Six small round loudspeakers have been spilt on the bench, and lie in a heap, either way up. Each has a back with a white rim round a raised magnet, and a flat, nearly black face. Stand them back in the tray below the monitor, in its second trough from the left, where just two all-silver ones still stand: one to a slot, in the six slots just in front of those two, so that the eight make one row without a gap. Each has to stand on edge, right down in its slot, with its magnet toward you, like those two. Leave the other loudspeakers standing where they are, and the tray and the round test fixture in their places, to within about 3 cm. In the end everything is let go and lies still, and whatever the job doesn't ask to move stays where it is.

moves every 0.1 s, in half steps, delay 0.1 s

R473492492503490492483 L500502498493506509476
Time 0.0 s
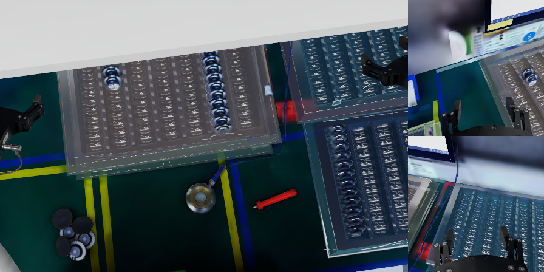C577 R580710340466558574591501541071e592702219 L418710319508559580599504488071e447703203

R444484483508480485482 L501502494485512518476
R444484481508480485488 L501500496485512518484
R444486479506480487500 L501500496485514516500
R439484479508476485500 L501502492483516518500
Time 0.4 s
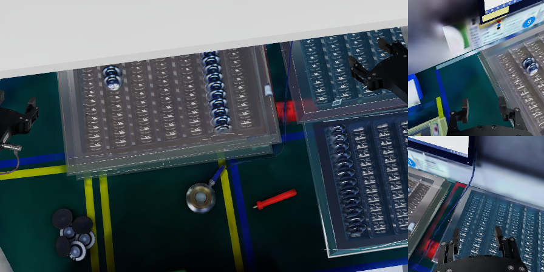C577 R571707338462558572585492551054e594702217 L419711318507567573597512480047e438701203

R448488482508480487500 L499502494487512516500
R449490478506478489500 L501502494485514516500
R439486475508472487500 L504504488481516519500e422454504
R454490481507478491500 L497500491485512516500e433458502
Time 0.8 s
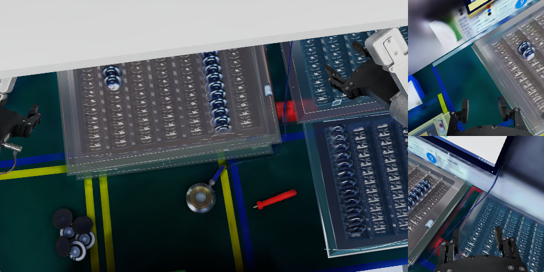C577 R559704334455557569575481564054e597701217 L420712316506576564593520468047e427695203

R455492479507478493500 L500504490483514516500
R442490471509470491500 L502506488479518517500
R457494477507478493500 L497502491486514514500
R457496475507478493500 L498502490484514512500e443442514
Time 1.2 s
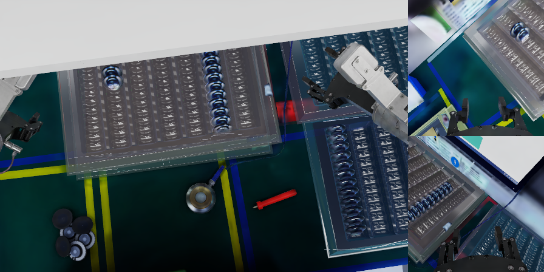C577 R548701329446556563560473575054e601699217 L420713313503585553585525454047e413684206

R444494467509470493500 L502508484478520515500e432424520
R461496476507478495500 L492502489486512514500
R463498474507478497500 L498502488484514512500
R447496464510468498500 L505508481476522513500
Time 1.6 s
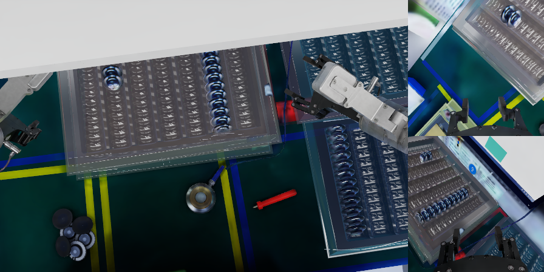C577 R540700324438554557547467582054e604698217 L421715311502591542578525443047e404674209

R440500456512464500500 L499506482476524515500e458422536
R442502457512464500500 L499506482476524515500e466426537
R446508453512464502500e530484504 L493504479476526515500
R446506453514464502500e531484507 L501504480476526513500
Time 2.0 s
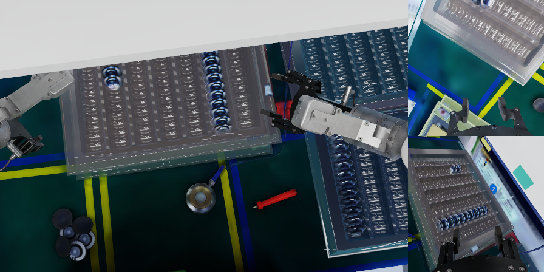C577 R527699316425549544525459588054e606697217 L422717305500597524564518426047e397661216

R453512452514466502500 L499506478476526511500
R449510450514466504500 L497504477476528509500
R451512448513466506500 L498504475479530507500
R449510448513466508500 L497504477483530507500
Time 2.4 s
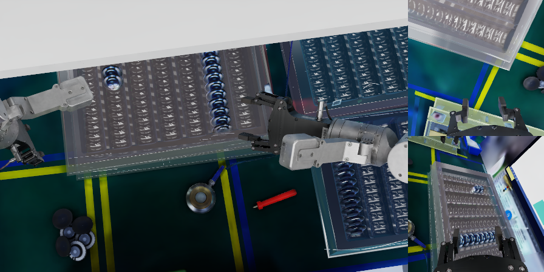C577 R515701304413541526501448585054e609695218 L424720299498600505544505410047e394648223

R451510448515468508500e512494512 L499506478487532504500
R451510448517468511500e510494514 L504506476492534501500
R474510470509480505500 L500502484496520501500
R472508469509482505500 L503502482498520500500
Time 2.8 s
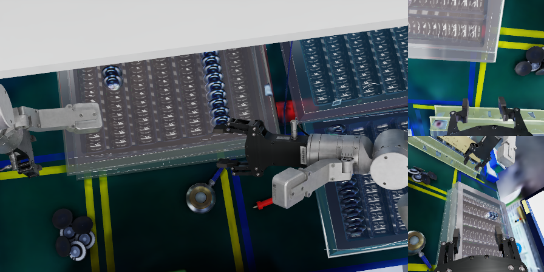C577 R506703295407534512488440579054e610695220 L424721295496600498525499403047e394641225

R458508455515476510500 L506502477498532498500
R469508467509482507500 L503502480498522500500e496476489
R469508467511482508500 L503502478498520500500e496472489
R459508453517476511500 L503496478500530498500
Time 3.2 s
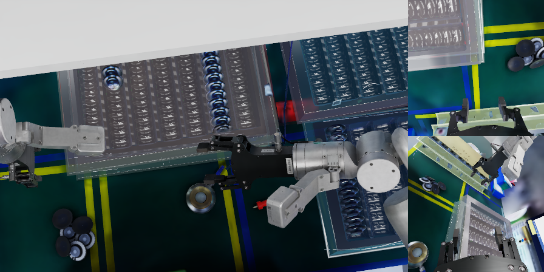C577 R500704288404528502481433572054e608696221 L425722291497600498508498400047e393639223

R467506465511484510500 L503498482500522498500
R487502490503494505500 L503500478500524500500
L506500473500534498500
L507502467498538498500
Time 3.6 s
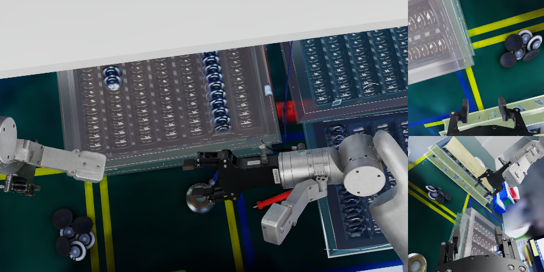C577 R496705283403524494479428566054e606697222 L426722286498600498488498401047e392637220

L505504466498538498500
L508510463498538498500e495486477
L508514463500536498500e497486477
L507518465500538498500
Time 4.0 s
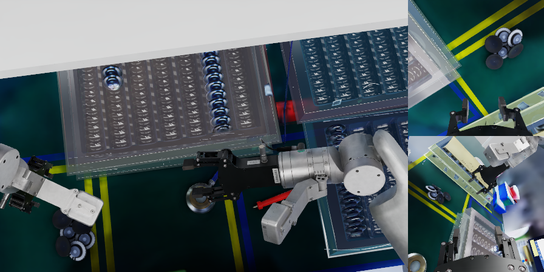C577 R496705283403524494478428565054e606697222 L428724278499600498457498410047e391635214

L507526465500538498500
L508530463498534498500
L507526465498528498500
L506522473498522498500
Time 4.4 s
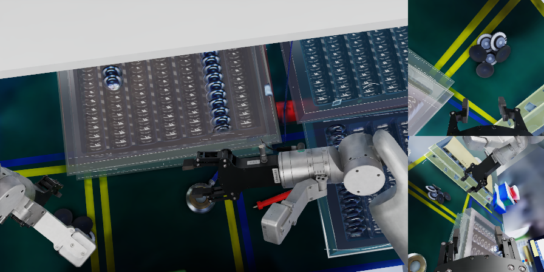C577 R496705283403524494478428565054e606697222 L430729272500600498436499423047e391635211

L505512483498512498500
L504510486498510498500
L502512486500512500500
L502512484500512500500
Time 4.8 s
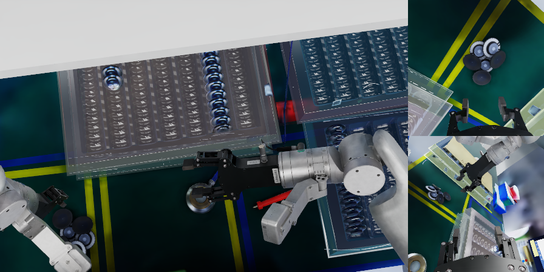C577 R496705283403524494478428565054e606697222 L430731269501600498430499429047e391635209

L504510486500510498500
L504510488500508500500
L502510488498510500500
L504508488498510498500
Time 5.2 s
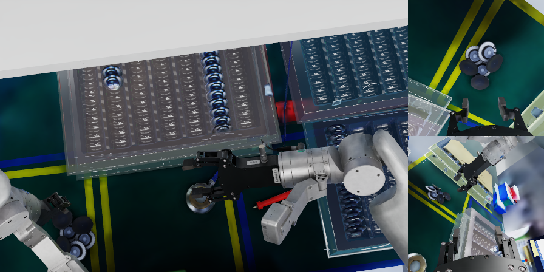C577 R496705283403524494478428565054e606697222 L431733267501600498425500434047e391635208

L501506492500506500500
L499504494
L501502496
hold
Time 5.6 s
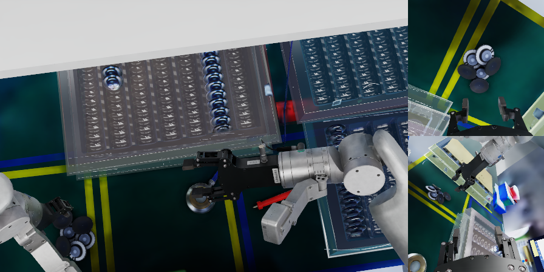C577 R496705283403524494478428565054e606697222 L431734266501600498422500437047e391635208

hold
L497524504493506495500
L494546511485510490500
L492554515481508489500
L494548513485508490500
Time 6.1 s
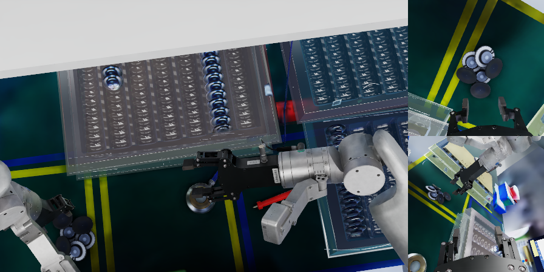C577 R496705283403524494478428565054e606697222 L431739267506599491419500441047e391637213

L495532507491506495500
L498526502494502497500
L502526502496502497500
L500526500496502497500
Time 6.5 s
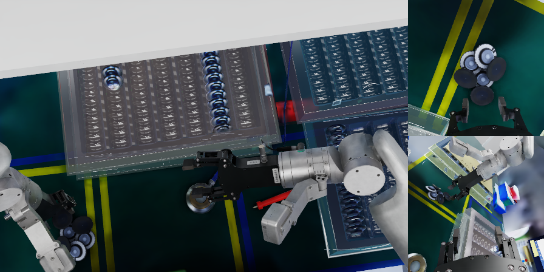C577 R496705283403524494478428565054e606697222 L430746269510598485417500444047e392639220

L500518500
L498514498
L500512498
L500512498
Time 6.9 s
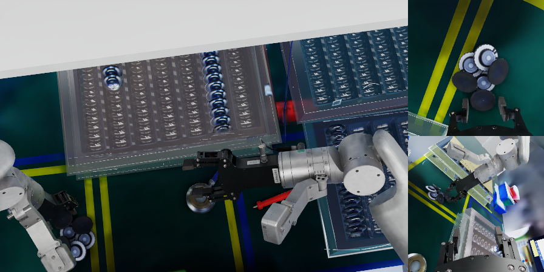C577 R496705283403524494478428565054e606697222 L430750269511598484417500444047e393640223

L500512498
L500514498
L502512498
L500506498
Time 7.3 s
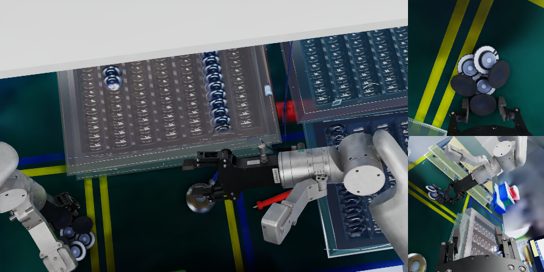C577 R496705283403524494478428565054e606697222 L430752268511598484417500444047e393641223

hold
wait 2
L500502502498500500492
L500502502498500500492
L502500500500500500484
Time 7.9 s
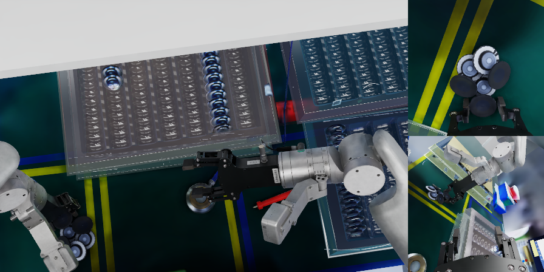C577 R496705283403524494478428565054e606697222 L430753268511598483417500444043e393642224

L500500498500500500484
L500500498500500500484
L500500500500500500492
L500500500500500500492
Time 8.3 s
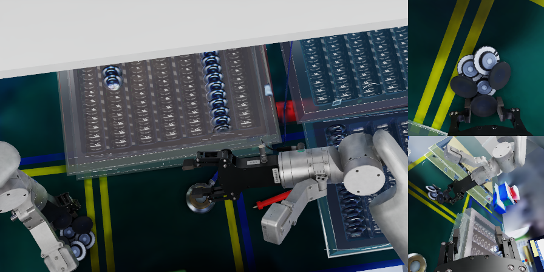C577 R496705283403524494478428565054e606697222 L431753268511598483417500444040e393642224

L500500500500500500492
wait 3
R473510506 L506472503500504498490
R446522512 L513444506502506498490
R458512510 L510456514504502499490
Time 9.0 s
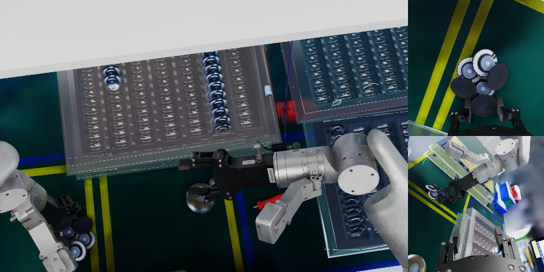C577 R492707283403524494478428565054e604698223 L431750268511598482416500446040e393641223

R462510510 L521460519507508495490
R451520515 L533450521509514491490
R456512512 L529456521509512493490
R481502507530494503500 L533460523511512494490
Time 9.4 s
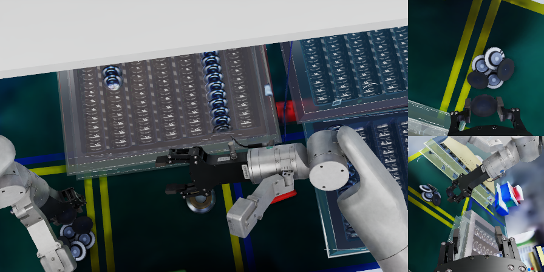C577 R483710285403524494478428565054e597701226 L436741270514598486413505452040e392638221

R497500504560486503500 L546456527514518490490
R500500500564484504500 L550454530514520488490
R502500500564484504500 L550456530512520488490
R502498500566484504500 L552454530514520488490
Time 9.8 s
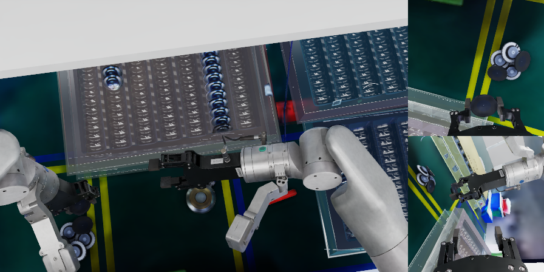C577 R482711286403524494475408529054e595701228 L445733275519598491408515463040e392637221

R500498502562484505500 L552456530514520490490
R498496500564484506500e512496512 L552458528514520490490
R498496500564484506500e542482529 L555458526514520490490
R505500497560484503500 L549464524511518492490
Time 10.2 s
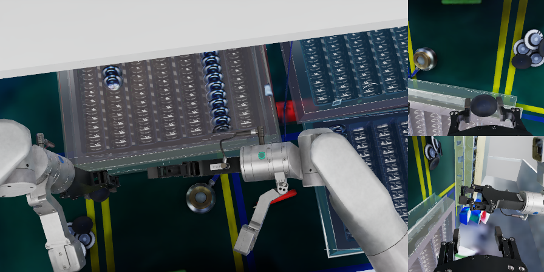C577 R481711286403524495478405479054e595701228 L455724280526596496406525478040e393636224

R504500499536490501500 L532476517507512493490
R504500501530492501500e539476534 L526482512507508495490
R502498502534492501500e541474537 L527484510507506497490
R506502501533492499500 L529484510505508497490
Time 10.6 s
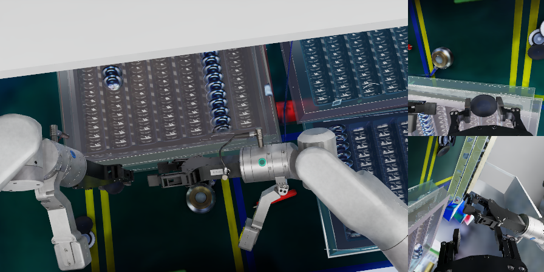C577 R481711286403523494483415450054e602697234 L462720282530595499405530487040e393636226

R502500500526492502500 L525486510505506497490
R502500500520494501500 L519488507505504497490e501508504
R504502503516496500500 L515490506505504497490e502510502
R502498500514496500500 L514494502
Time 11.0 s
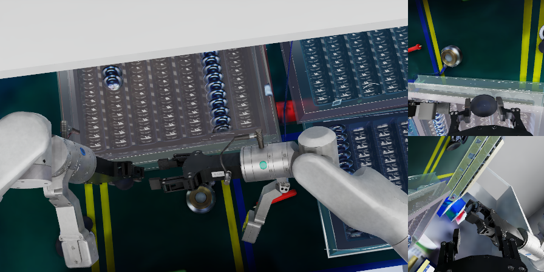C577 R482711286403524494486425435054e606694238 L467718284532595501406532492040e394636228

R502500500514498500500 L514494502502504498490
R500498500514498502500 L514492504
R500500500512496500500 L512492504502504498490
R502500500508496499500 L510494503
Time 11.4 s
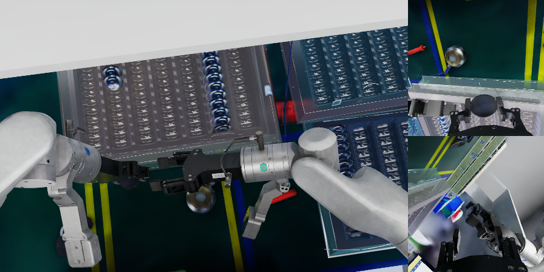C577 R482711286403524494488432428054e608693239 L469717284533594501406533494040e394637229

R502498502546488503500 L506496503
R502500502588480505500 L504496503
R504500499600474505500 L501496504
R505498497598474505500e537444560 L501496504
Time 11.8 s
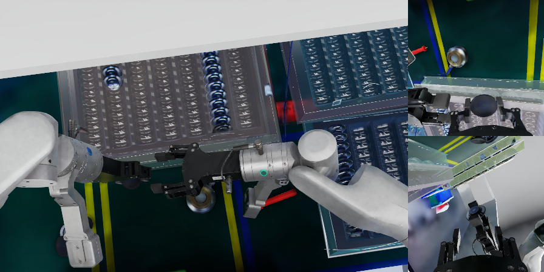C577 R481711286403524495498469405054e611690243 L470717284534594501406534495040e394637229

R502500500556484502500e527456549
R507500505516494498500
hold
hold
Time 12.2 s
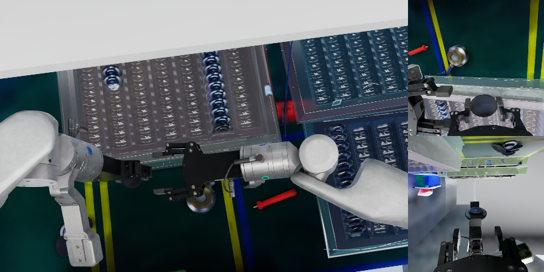C577 R482711286403524494507502400054e614684250 L470716284534594501406534495040e395637229

hold
R480506497498500502500
R464512497
R458510496e475500531
R468506499498502502500e485490534
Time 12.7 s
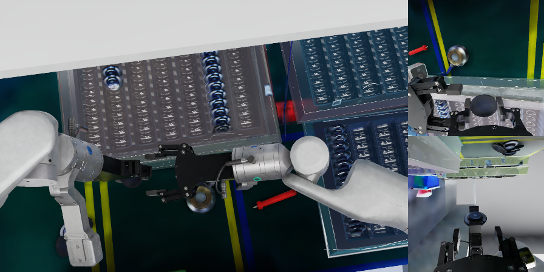C577 R477713285403523494507501400054e612685251 L470716285534594501406534495040e395637229

R475502502
R478502501
R480502499e490488527
R484504500e495480534
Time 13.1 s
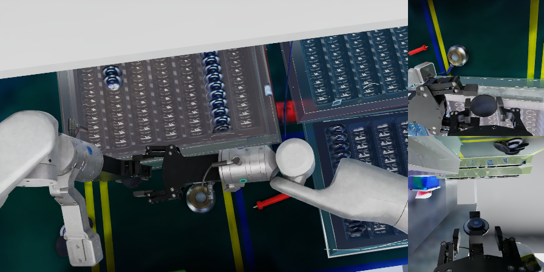C577 R472714285403523494506500400054e609684256 L470716285534594501406534495040e395637229

R490502502
R490500502
R488500500e492484525
R488502500e493478531
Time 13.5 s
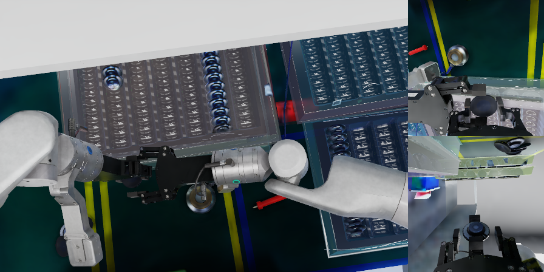C577 R469714285403522494506499400054e608682261 L470716285534594501406534495040e395637229

R495500503
hold
hold
hold
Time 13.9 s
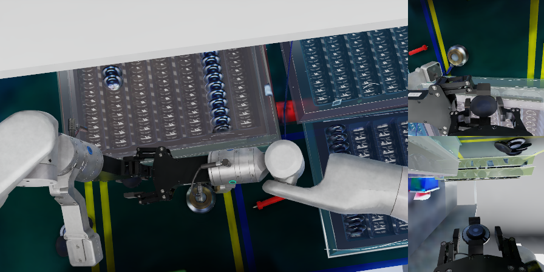C577 R469714285403523494506500400054e607680264 L470716285534594501406534495040e395637229

R500500502500500500492
R500500502500500500492
R500500500500500500484
R500500500500500500484
R500500500500500500484
